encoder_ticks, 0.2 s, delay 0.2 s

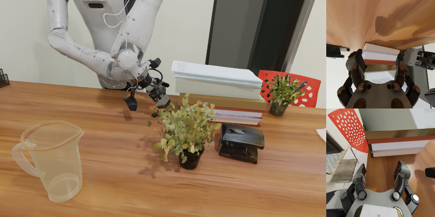R joints -50 -98 -12 -64 -54 2 -3, 158 350 57, 4 96 -27, 100 -4 0, 84. L joints -21 -72 67 -92 -15 -1 -64, 308 349 70, -27 53 -80, -85 -52 -6, 86. Camera 1110 466 498, -86 -12 -50, -16 99 4
1475,933,1915,1315,1428,2073,2016,84,1808,1233,2807,1006,1876,2034,1323,86

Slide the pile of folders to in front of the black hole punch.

1499,1022,1923,1195,1433,2090,2044,120,1819,1191,2745,1121,1845,1974,1245,120
